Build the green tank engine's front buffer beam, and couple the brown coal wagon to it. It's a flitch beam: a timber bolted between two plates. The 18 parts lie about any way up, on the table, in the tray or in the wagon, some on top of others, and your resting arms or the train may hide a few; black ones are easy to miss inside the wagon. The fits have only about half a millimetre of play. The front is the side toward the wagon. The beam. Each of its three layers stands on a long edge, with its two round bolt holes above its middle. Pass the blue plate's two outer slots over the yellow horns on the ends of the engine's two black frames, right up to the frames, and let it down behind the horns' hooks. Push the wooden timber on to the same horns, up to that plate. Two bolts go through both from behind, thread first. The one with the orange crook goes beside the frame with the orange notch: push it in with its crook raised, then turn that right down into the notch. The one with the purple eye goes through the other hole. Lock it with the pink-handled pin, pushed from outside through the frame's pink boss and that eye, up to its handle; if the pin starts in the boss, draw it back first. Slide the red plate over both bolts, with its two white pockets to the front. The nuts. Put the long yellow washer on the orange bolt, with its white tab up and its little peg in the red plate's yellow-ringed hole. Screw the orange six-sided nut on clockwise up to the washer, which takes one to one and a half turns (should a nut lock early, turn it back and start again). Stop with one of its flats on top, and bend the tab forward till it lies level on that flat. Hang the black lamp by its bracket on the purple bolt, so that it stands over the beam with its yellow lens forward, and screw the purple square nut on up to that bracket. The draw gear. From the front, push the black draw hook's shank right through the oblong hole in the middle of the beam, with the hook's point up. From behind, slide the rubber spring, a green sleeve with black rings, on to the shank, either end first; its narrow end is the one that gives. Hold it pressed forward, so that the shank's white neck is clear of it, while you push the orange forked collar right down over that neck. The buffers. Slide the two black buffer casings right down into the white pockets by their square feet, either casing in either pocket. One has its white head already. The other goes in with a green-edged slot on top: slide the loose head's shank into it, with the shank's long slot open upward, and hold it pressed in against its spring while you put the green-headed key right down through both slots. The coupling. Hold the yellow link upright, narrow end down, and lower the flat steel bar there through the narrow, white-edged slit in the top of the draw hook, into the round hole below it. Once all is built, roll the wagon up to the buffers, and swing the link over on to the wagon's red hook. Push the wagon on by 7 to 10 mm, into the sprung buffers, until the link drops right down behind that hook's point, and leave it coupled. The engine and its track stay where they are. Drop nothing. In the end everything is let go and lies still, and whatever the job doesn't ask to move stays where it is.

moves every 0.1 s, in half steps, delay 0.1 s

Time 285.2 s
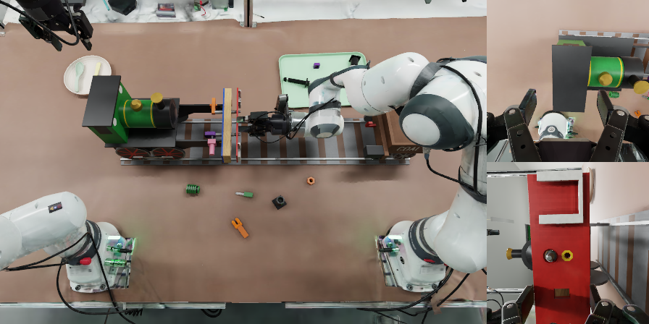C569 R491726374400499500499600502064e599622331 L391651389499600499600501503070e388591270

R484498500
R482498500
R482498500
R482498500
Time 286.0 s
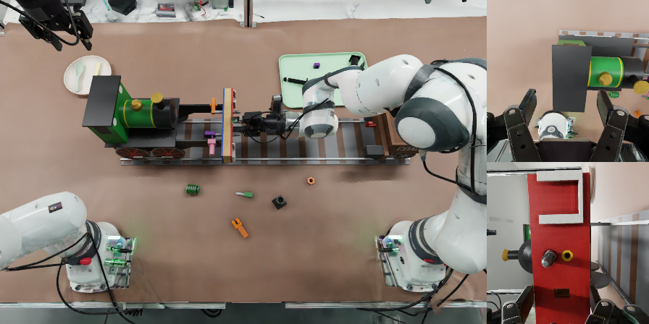C569 R486726373400500500500600502064e597623331 L391651389499600499600501503070e388591270

hold
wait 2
R500500500500500500522
R500500500500500500522
R500500500500500500522
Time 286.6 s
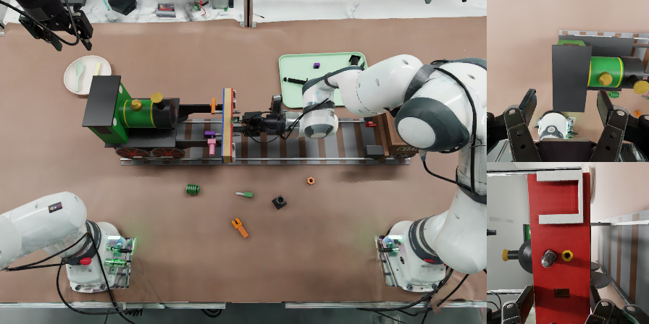C569 R486726373400500500500600502066e597623331 L391651389499600499600501503070e388591270

R500500500500500500518
R502502498500500500506
R502504498
R502504498
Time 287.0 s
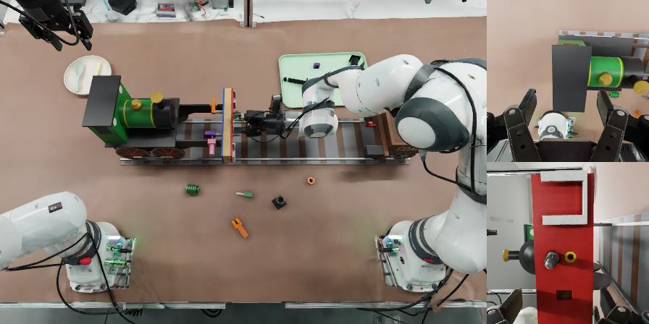C569 R486726374400499500500600502086e597623331 L391651389499600499600501503070e388591270

R502504498
R502504498
R502504498
R502504498
R502502498
R524502498
R548500498
R578492501500500496500
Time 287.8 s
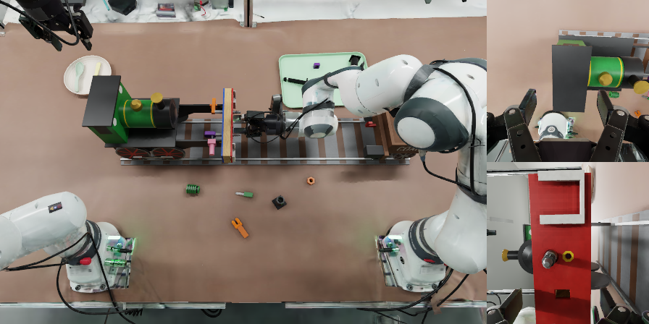C569 R486727374400500500500600502086e597623331 L391651389499600499600501503070e388591270

R604478503500500494500
R624446505500498486473
R636412505498498480473
R642390503496498474473
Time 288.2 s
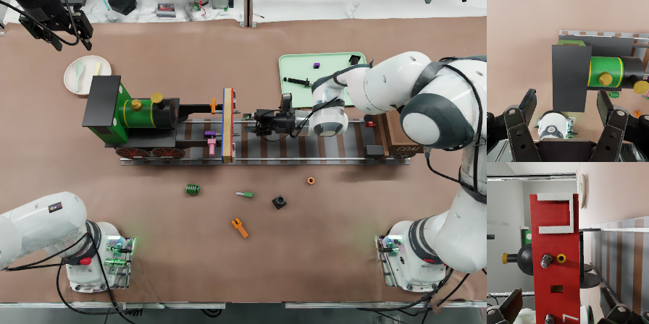C569 R497728377400504502504600501079e601619330 L391651389499600499600501503070e388591270

R646382501496498468487
R650386497496500466500
R654394495496500464500
R658408493494502466500
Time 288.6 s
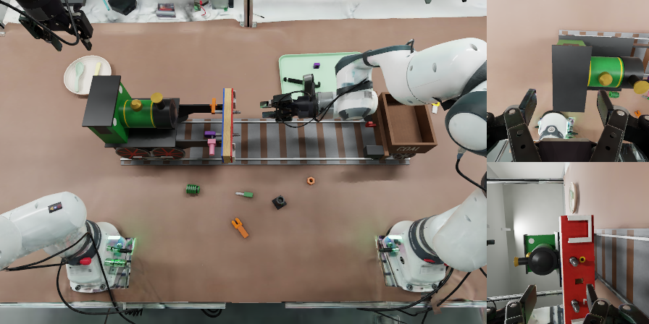C569 R512716382401516502516599500058e611606321 L391651389499600499600501503070e388591270

R658418495494502466500
R660430497494502468500
R660438501494502468500
R660446503496504468500
